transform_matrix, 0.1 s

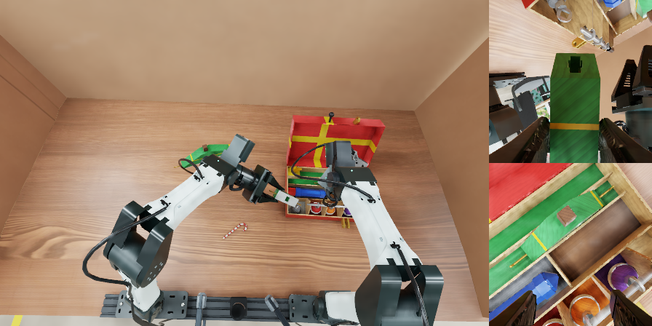R 347 -306 133, 29 -36 -89, -65 -75 8, 51. L 301 -106 171, -20 -84 -50, 79 -44 42, 27. Camera 54 -19 862, 45 2 -89, 3 -100 -1
right matrix: 0.697 -0.655 0.292 0.347 -0.556 -0.751 -0.355 -0.306 0.452 0.085 -0.888 0.133; gripper: 0.051
left matrix: 0.579 0.790 -0.203 0.301 0.311 -0.444 -0.840 -0.106 -0.754 0.424 -0.503 0.171; gripper: 0.027

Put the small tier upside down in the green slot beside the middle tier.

right matrix: 0.883 -0.308 0.355 0.326 -0.278 -0.951 -0.134 -0.276 0.378 0.019 -0.925 0.145; gripper: 0.053
left matrix: 0.579 0.790 -0.203 0.301 0.311 -0.444 -0.840 -0.106 -0.754 0.423 -0.503 0.171; gripper: 0.000
